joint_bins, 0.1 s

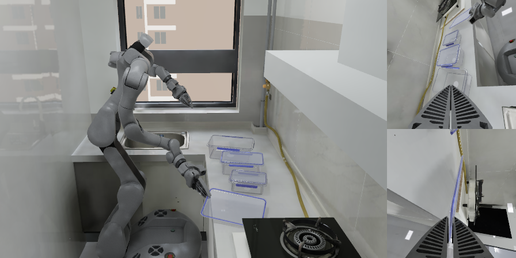R joints -71 10 -19 -82 -43 -62 -49, 360 -350 56, 53 -79 -31, 16 -26 95, 9. L joints 136 34 -63 -128 2 -36 -37, 281 341 330, 62 -49 -61, -72 -7 -69, 0. Base. Camera 262 -1877 978, 1 94 -34, 100 -1 0

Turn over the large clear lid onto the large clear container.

116 124 120 105 124 128 133 0 128 128 128 128 128 128 128 0 128 128 128
